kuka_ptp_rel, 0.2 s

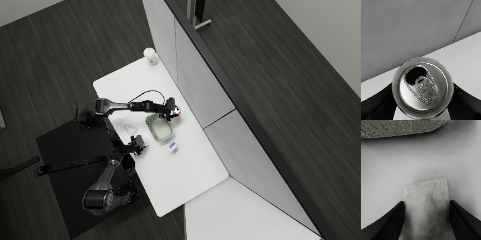R joints 60 105 -52 -42 40 92, 244 -61 34, 41 -6 -91, -5 -100 4, 55. L joints -27 139 -128 0 33 -1, 577 -6 148, 66 -36 -66, -47 -88 0, 54. Camera 490 -203 992, 9 16 -98, 86 -51 0

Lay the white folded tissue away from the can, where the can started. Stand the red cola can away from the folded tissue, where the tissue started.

R: PTP_REL {A1 0.06, A2 0.30, A3 -0.27, A4 0.27, A5 0.25, A6 -0.01}
R: GRIP(50.0)
L: PTP_REL {A1 -0.01, A2 -0.04, A3 0.10, A4 0.01, A5 -0.06, A6 -0.02}
L: GRIP(50.3)
